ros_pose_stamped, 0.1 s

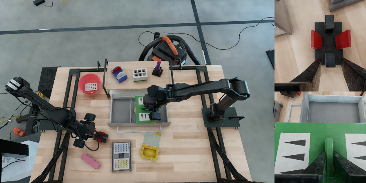R 22 -42 158, -2 61 -79, 100 2 -1, 8. L -99 266 74, -13 -43 -89, -96 28 0, 27. Camera -291 -10 1029, 43 2 -90, -2 -100 -3
right_pose: {position: {x: 0.0224, y: -0.0421, z: 0.1576}, orientation: {x: -0.662, y: -0.677, z: -0.223, w: 0.233}}
right_gripper: {position: 0.0079}
left_pose: {position: {x: -0.0990, y: 0.2661, z: 0.0737}, orientation: {x: 0.584, y: -0.778, z: 0.138, w: 0.187}}
left_gripper: {position: 0.0270}

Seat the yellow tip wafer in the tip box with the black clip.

right_pose: {position: {x: 0.0225, y: -0.0422, z: 0.1575}, orientation: {x: -0.662, y: -0.677, z: -0.223, w: 0.232}}
right_gripper: {position: 0.0000}
left_pose: {position: {x: -0.1015, y: 0.2617, z: 0.0559}, orientation: {x: 0.579, y: -0.779, z: 0.138, w: 0.196}}
left_gripper: {position: 0.0265}
